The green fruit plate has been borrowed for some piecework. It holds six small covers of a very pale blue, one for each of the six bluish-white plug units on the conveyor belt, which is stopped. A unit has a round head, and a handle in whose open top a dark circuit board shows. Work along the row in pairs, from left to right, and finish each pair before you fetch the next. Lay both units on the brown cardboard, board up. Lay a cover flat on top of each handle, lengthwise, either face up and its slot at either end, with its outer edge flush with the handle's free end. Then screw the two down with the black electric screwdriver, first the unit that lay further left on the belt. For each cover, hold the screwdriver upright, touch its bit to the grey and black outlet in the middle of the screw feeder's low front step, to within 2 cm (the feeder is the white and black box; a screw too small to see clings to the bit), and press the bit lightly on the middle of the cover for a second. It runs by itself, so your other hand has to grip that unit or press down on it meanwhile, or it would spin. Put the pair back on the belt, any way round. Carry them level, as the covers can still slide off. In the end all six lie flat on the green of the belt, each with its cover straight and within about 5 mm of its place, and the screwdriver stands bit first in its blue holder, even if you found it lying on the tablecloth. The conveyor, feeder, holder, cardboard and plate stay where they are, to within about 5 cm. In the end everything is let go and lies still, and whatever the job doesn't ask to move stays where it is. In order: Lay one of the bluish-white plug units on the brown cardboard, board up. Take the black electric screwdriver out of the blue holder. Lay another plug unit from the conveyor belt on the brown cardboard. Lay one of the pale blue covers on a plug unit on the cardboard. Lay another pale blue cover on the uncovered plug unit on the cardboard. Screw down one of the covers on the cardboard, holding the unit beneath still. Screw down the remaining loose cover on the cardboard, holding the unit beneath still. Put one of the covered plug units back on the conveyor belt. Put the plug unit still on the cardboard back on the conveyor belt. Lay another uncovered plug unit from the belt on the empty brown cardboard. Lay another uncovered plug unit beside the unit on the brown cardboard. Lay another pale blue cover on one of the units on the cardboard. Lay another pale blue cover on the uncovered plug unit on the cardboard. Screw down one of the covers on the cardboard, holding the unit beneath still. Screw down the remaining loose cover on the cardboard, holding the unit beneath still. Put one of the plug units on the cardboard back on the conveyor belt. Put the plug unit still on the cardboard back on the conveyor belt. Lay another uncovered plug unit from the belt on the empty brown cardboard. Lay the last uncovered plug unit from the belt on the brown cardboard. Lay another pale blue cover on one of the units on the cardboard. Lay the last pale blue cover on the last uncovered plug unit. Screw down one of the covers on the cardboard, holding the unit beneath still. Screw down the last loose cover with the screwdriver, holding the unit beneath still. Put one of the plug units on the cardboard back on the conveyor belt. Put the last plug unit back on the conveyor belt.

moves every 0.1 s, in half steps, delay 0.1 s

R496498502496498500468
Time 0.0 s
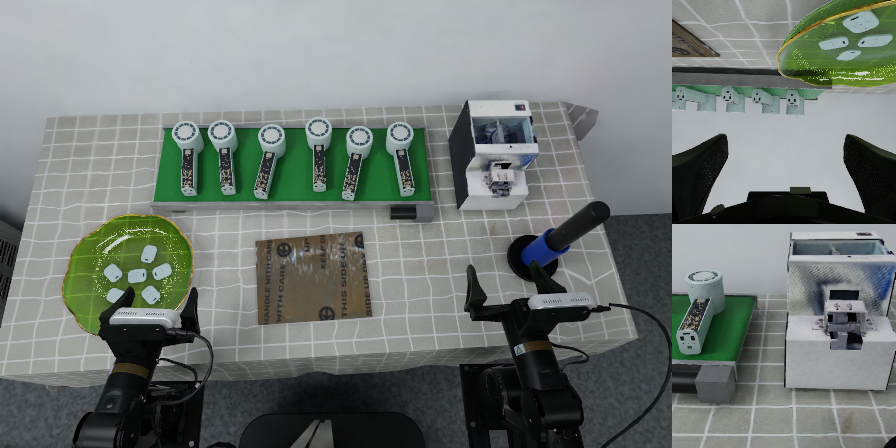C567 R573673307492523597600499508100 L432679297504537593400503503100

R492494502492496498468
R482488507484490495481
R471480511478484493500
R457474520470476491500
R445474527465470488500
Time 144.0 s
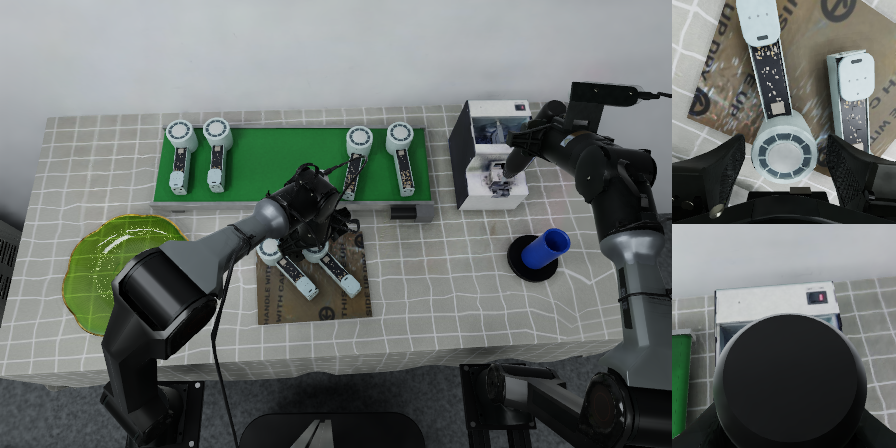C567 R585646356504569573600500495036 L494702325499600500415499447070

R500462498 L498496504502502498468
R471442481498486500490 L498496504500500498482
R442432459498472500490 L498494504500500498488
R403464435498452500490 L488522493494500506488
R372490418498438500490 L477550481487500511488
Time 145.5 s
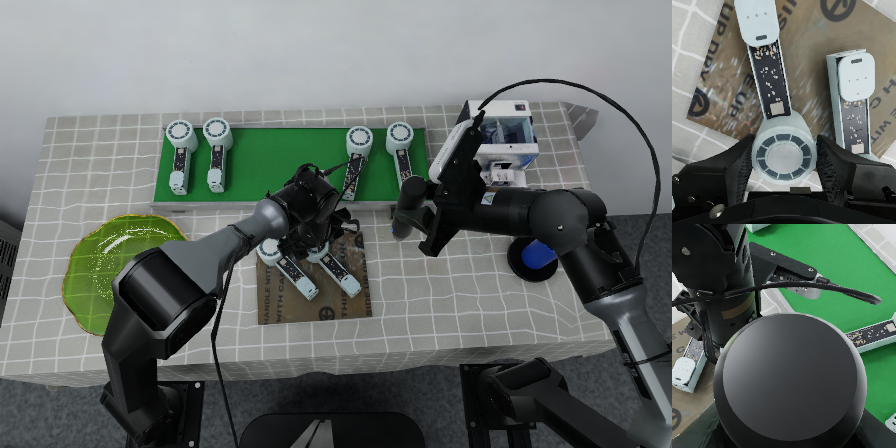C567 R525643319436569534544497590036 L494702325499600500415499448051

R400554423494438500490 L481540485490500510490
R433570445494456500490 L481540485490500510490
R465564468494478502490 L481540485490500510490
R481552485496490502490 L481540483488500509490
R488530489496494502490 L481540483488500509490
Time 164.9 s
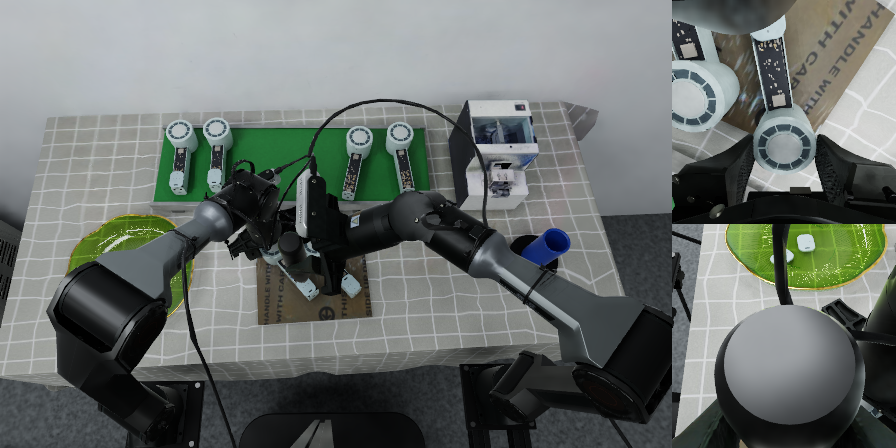C567 R485655305425566498496499600036 L472701324500600501416501446051

R572400503498510498490 L498500498500500500490
R620440512496522494490 L496504496
R649474523496532492490 L496508494
R663502526496540492490 L496508494498500502514
R665520524496542492490 L496508494496500502512
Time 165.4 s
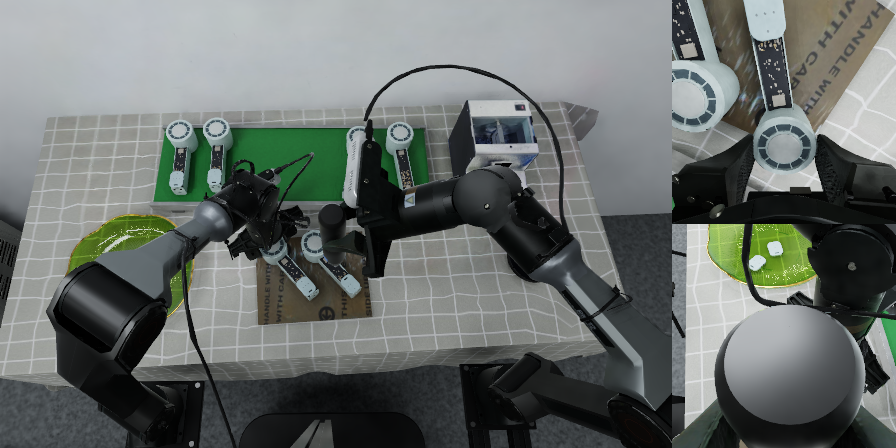C567 R504640309426567508511500599036 L472701324500600501416501446053

R661536522496546492490 L496508494506498508508
R655548521496548492490 L496508496513494513500
R639556519496548494490 L496506498527490521500
R623558514494546494490 L496504500537488530500
R590546508496534496490 L494502502543486532500
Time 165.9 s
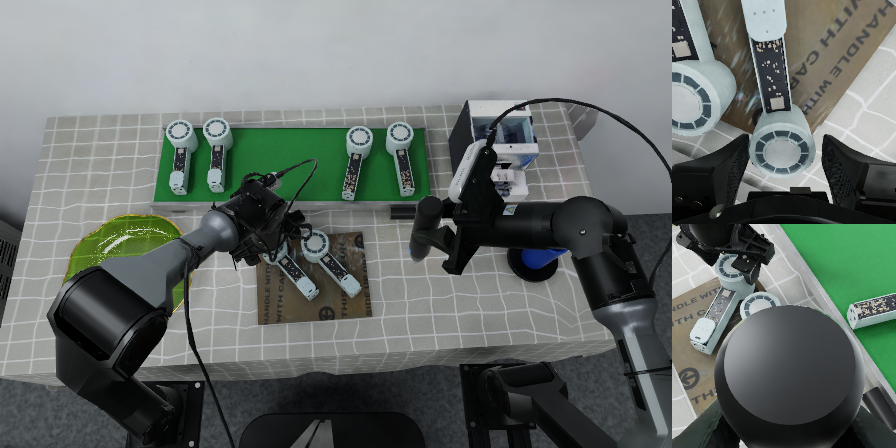C567 R537649315438571532546501589036 L472701324493599510418500443062

R562534503496524498490 L494500504543486532500
R532516498498510500490 L492500506533488526500
R512506497 L494500506525490519500
R500498494 L492504502513494513500
R496498492 L488508497506496510500
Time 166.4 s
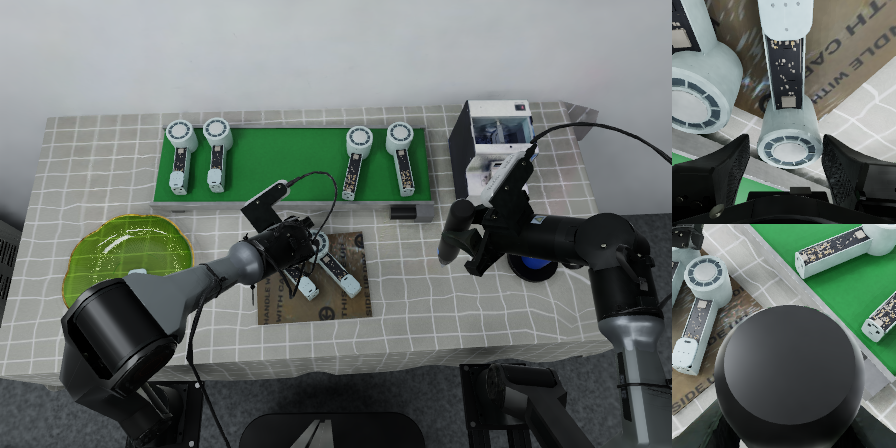C567 R548654317444573540559501581036 L473700325477592533422503438062

R496498492 L488508495500498508476
R496500492 L488510495498498508476
R496500492 L488510495498500508486
R496498492 L488508495498500508487
R496498492 L488496495498500508487
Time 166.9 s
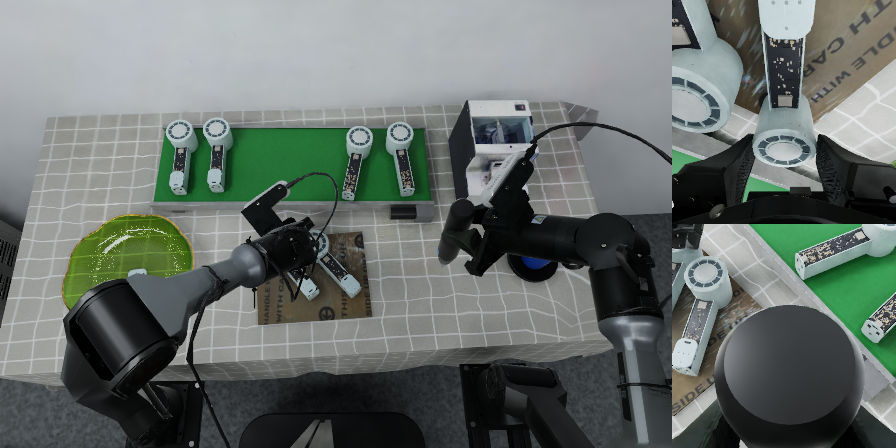C567 R548654317444573540559501581036 L473700326476591534422503437052

R496498492 L488482493498500508490
R496498492 L488450499500500508490
R496498492 L488418503500500508490
R496498494 L489396529502506504490
R498500496 L486392549502512504490
L480424581500522504490
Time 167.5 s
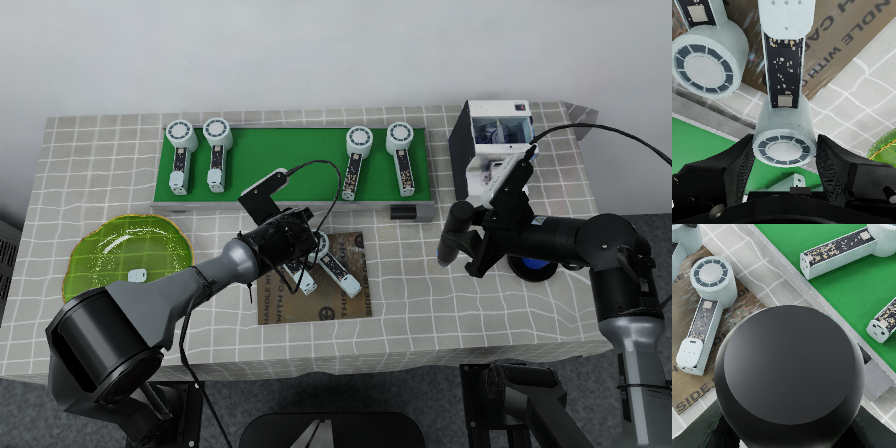C567 R548654316443573539558502581036 L473688328475590535420501439052

L475454603500530506490
L475478615500536506490
L478492621500538506490
L486496627502542504490
L488498630504544502490
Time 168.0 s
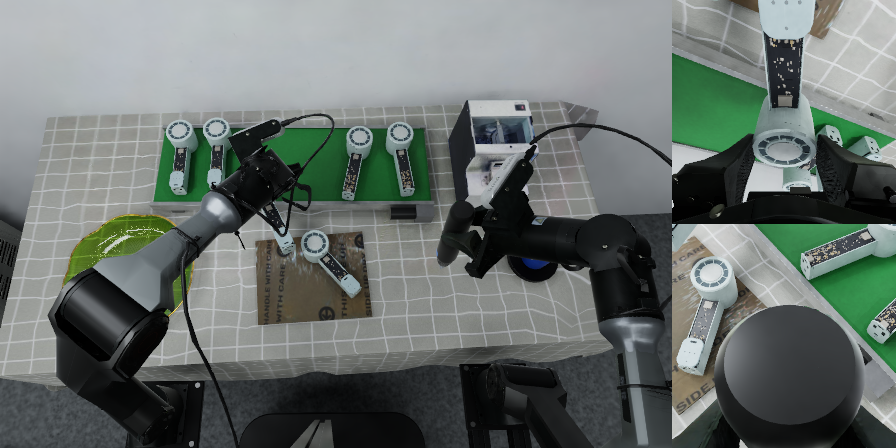C567 R548654316443573539558502582036 L468681349481590538410499457052

L486498629504546502490
L486500627504546502490
L486500625504548502490
L488500622504546502490
L494514594504536500490
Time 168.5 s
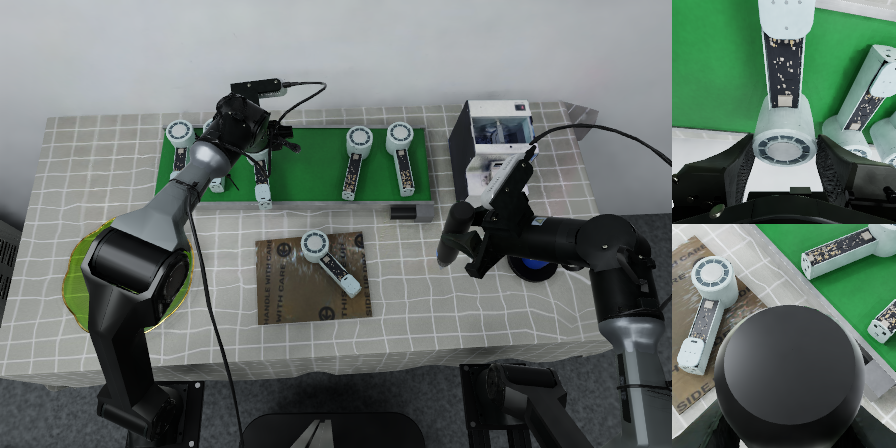C567 R548654316443573538558502582036 L464683375493591542401498487052

L495530564502526500490
L499538530500514500490
L503534518504508500490
L505522514506502498490
L504516510
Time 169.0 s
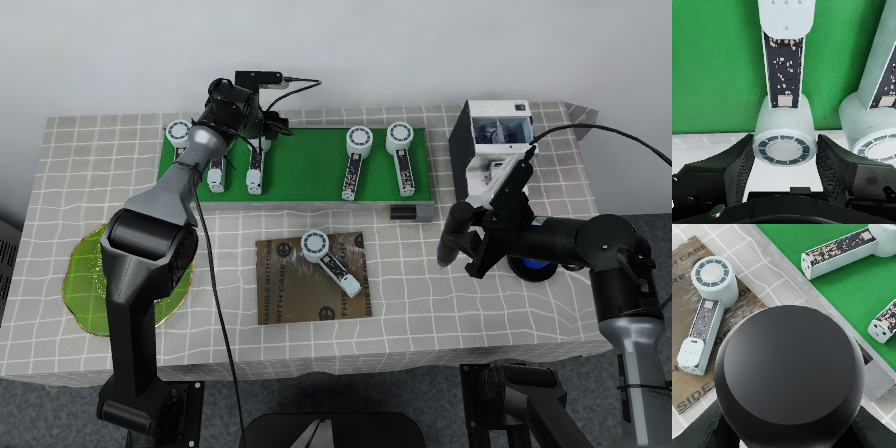C567 R548654316443573538558502582036 L463690384499591542400498502052

L502512506
L502510504
L502510504502500500517
L502510504500500500517
L502510504500500500511
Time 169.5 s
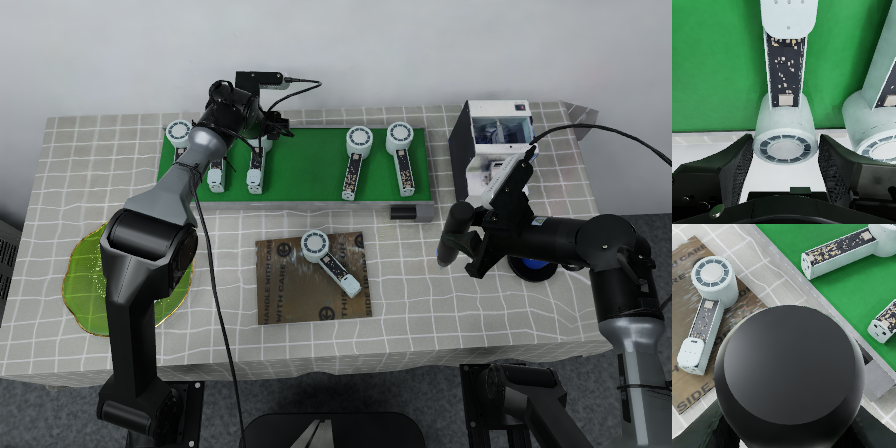C567 R548654316443573538558502582036 L463691385500590544400499502061

L500512502
L500510502
L500508502
L500508502
L500508502
L500508502
L500504502
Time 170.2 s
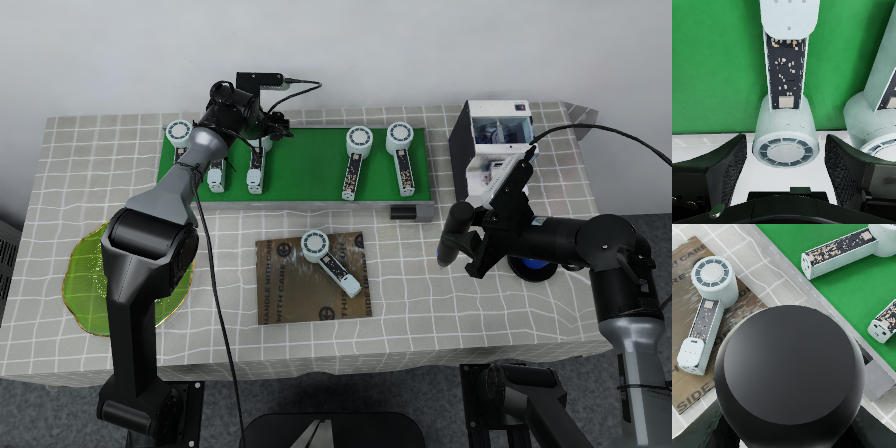C567 R548654316443573538558502582036 L463692385500590543400498502067

hold
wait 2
L500474500
L500448500
L516436467502498500500
L531434429
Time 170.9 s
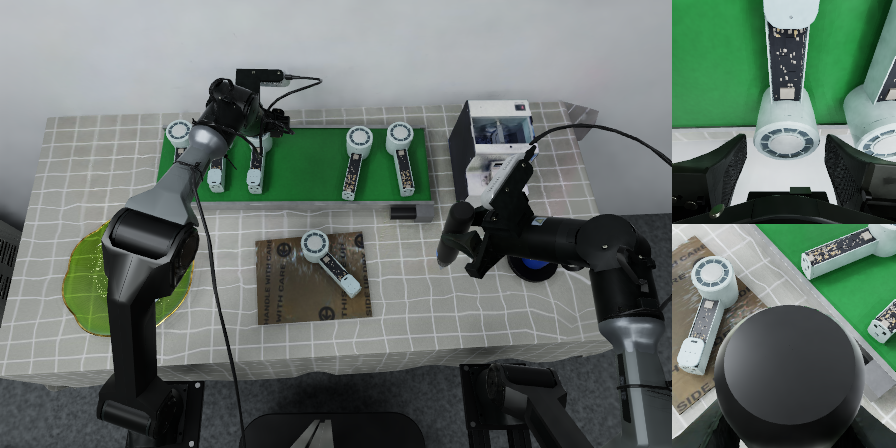C567 R548654316443573538558502582036 L464689385500590544400499502067

L551462392
L566494369502498500500
L573520361
L573526361506500498500
L570524365506504498500
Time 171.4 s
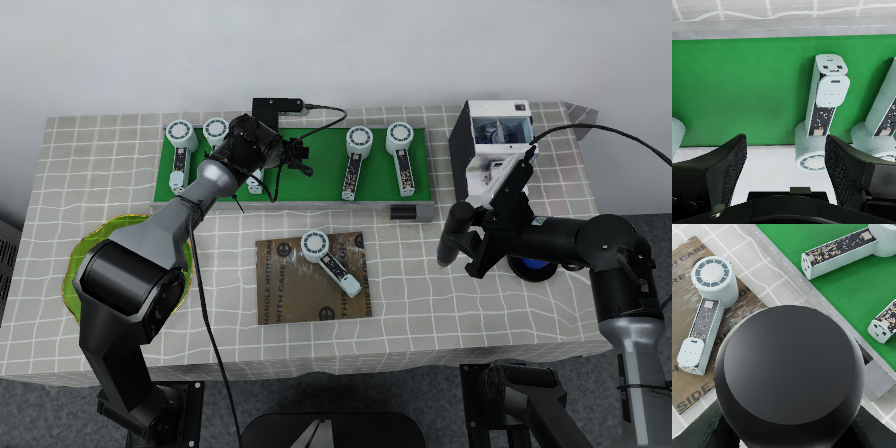C567 R548654316443573538558502582036 L475685362499589545400498501067

L570522365508504498500
L568520371506506498500
L564522373506508496500
L551516394506508498500
L540512416506506498500
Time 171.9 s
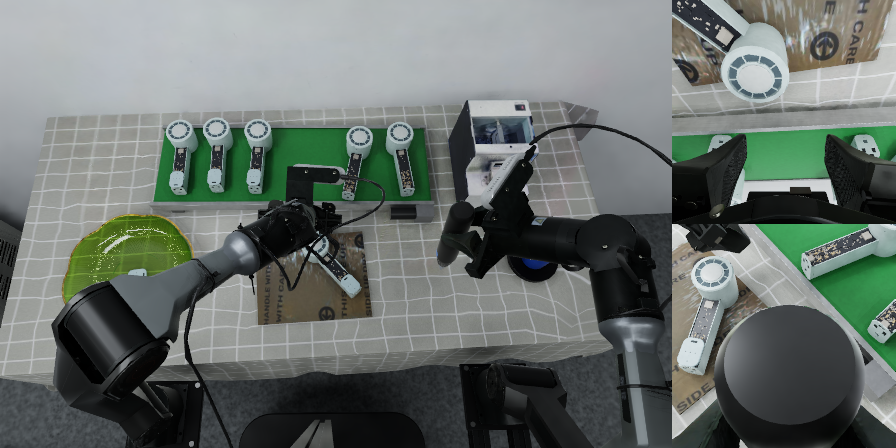C567 R548654316443573538558502582036 L490690335502588548400498507067

L520504453
L507500478
L498498494
L494496498
L494496498
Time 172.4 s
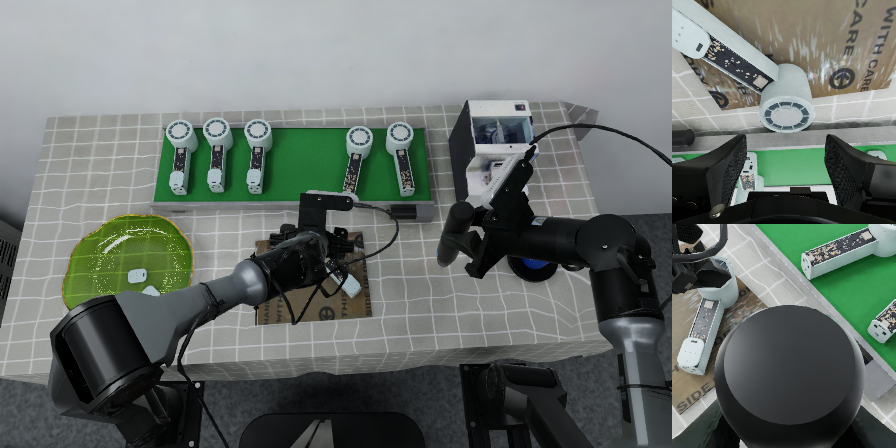C567 R548654316443573538558502582036 L494691327504587550400499509067

L494496498
L494498498
L494498498
L494498498
L494498498
L494498498
L494498500
L496498500
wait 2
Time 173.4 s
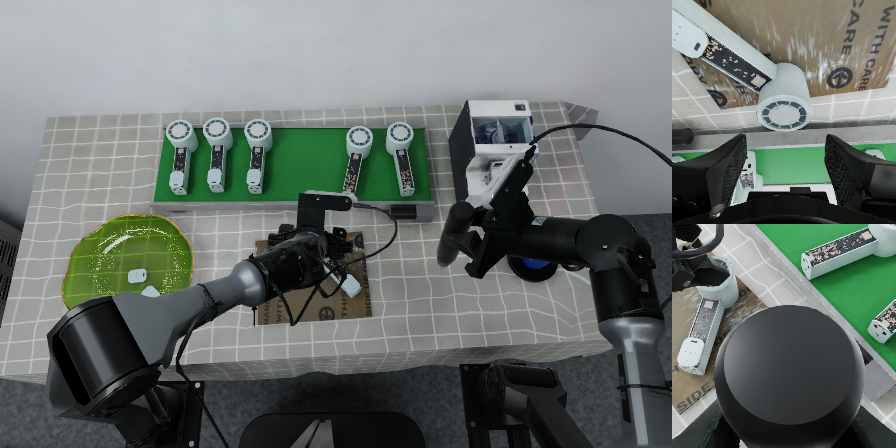C567 R548654316443573538558502582036 L494691326504586550400499509067

L498520500
L500540500
L502554500
L502560500
L502550500
L504536500
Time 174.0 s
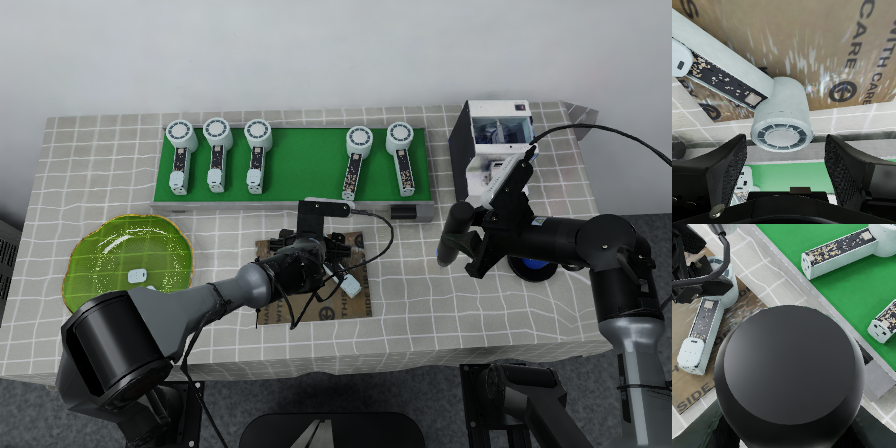C567 R548654316443573538558502582036 L493698327503586551400499508067

L504522500
L502514498
L502508498498500500470
L500506498498500502470
L500506498498500502484
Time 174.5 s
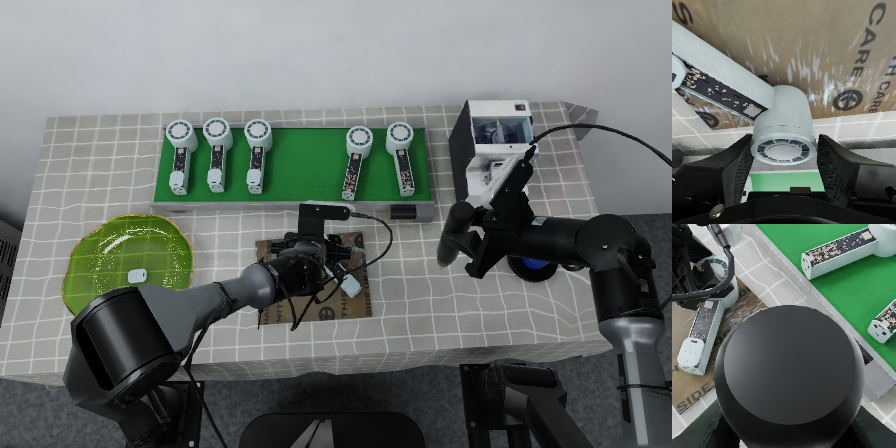C567 R548654316443573538558502582036 L494700327504586551400499509053

L500506498498500502487
L500506498498500502487
L500506498498500502487
L500492498
L500478498
L497448514498504502490
L496420532500508500490
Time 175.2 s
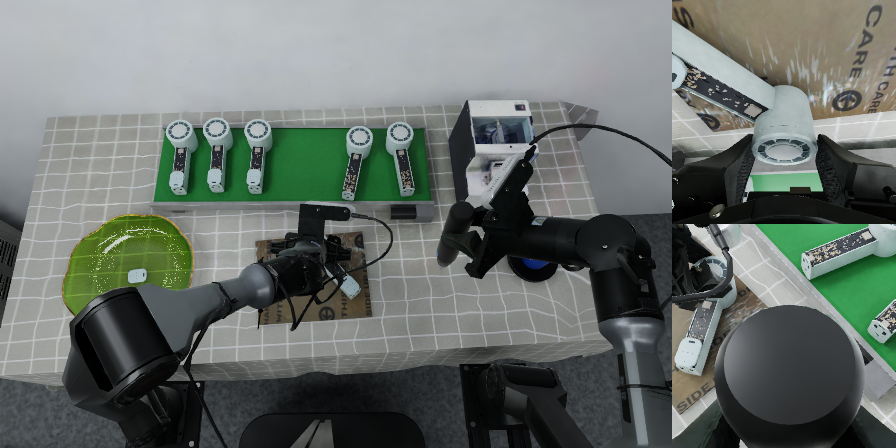C567 R548654316443573538558502582036 L494700326504587550401498510052

L493414570502516498490
L487422598502524498490
L483444615502532500490
L484462623502538500490
L488478628502542502490
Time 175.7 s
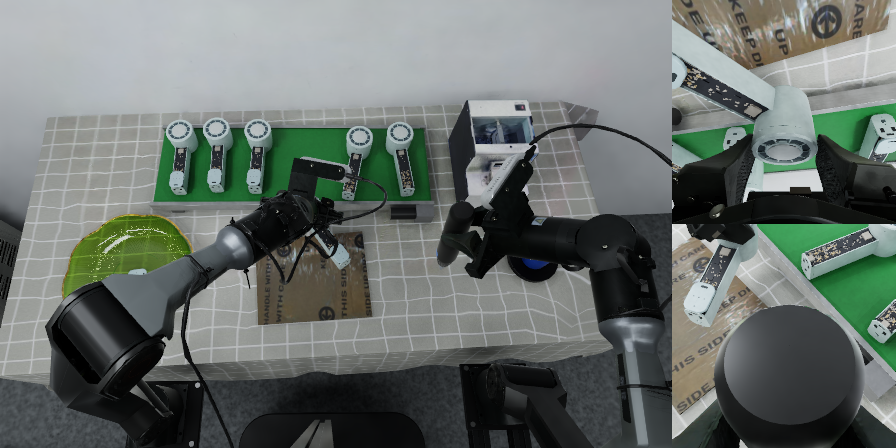C567 R548654316443573538558502582036 L490687342510587548403498523052

L492482630504544500490
L494480630504546498490
L490478628504546498490
L488478624502548498490
L488480622502548498490
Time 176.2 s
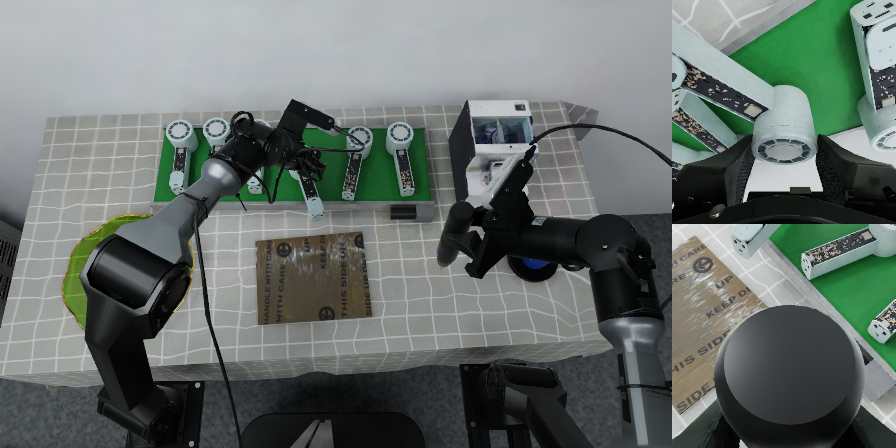C567 R548654316443573538558502582036 L487685369523587543414497552052

L492498594500540498490
L497516566500530498490
L502528532500518498490
L507530514500510496490
L510518506502504496490
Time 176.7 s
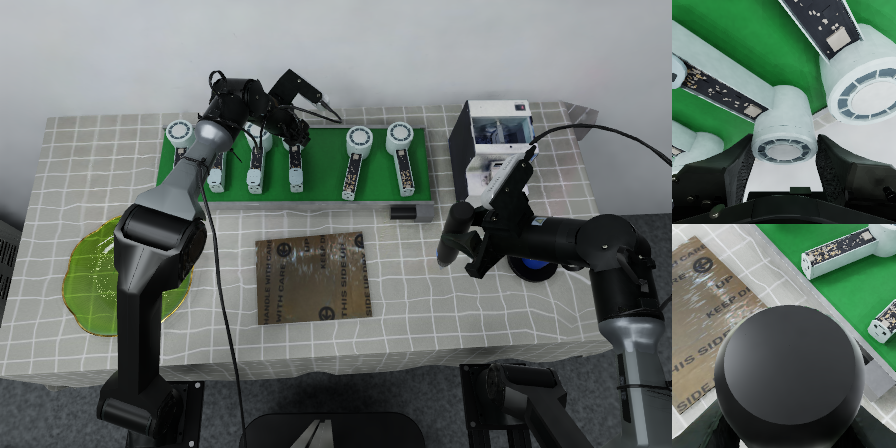C567 R548654316443573538558502582036 L483690384530588536427497569052

L510510506504502494490
L508510504
L506508502
L506508500
L506508500
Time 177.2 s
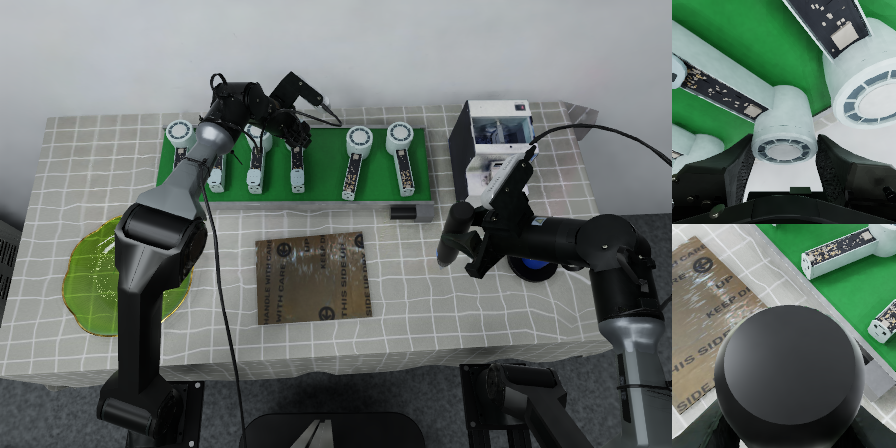C567 R548654316443573538558502582036 L484691385532587537428497569052

L504508500498500498517
L504508500498500498517
L504508500498500498511
L504506500
L504486500
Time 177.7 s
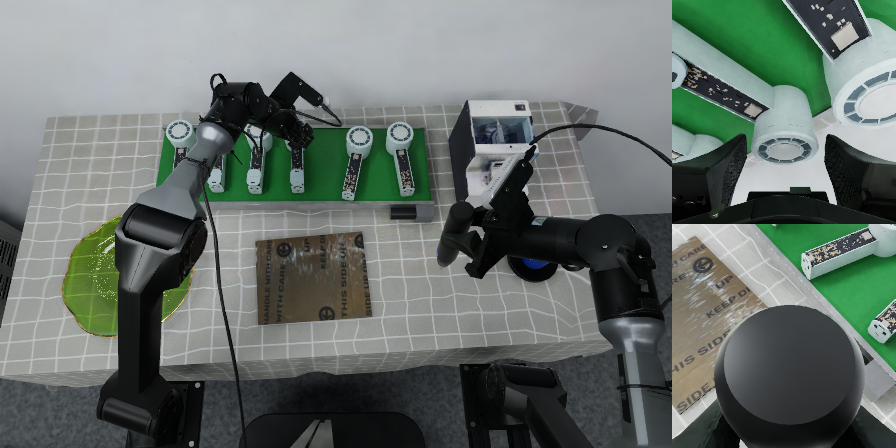C567 R548654316443573538558502582036 L484691385532587537428497569067

L504462498
L526440495500498496500
L548426492502494496500
L589444486504488494509
L621468480506484492509
